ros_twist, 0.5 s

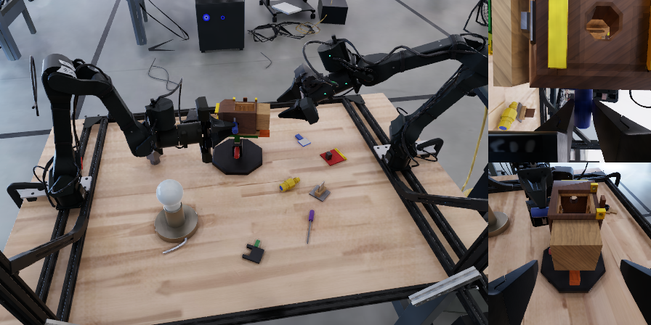R 105 -126 191, 15 86 -49, 98 -18 -1, 72. L 75 19 158, 8 -100 -2, 1 -2 100, 15. Camera -659 95 726, 72 -11 -69, -15 -99 0

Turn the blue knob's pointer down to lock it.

right_twist: {linear: {x: 0.000, y: 0.000, z: 0.000}, angular: {x: 0.00, y: 0.00, z: 0.00}}
right_gripper: {position: 0.072}
left_twist: {linear: {x: 0.000, y: 0.001, z: -0.001}, angular: {x: 0.02, y: 0.00, z: 0.00}}
left_gripper: {position: 0.026}
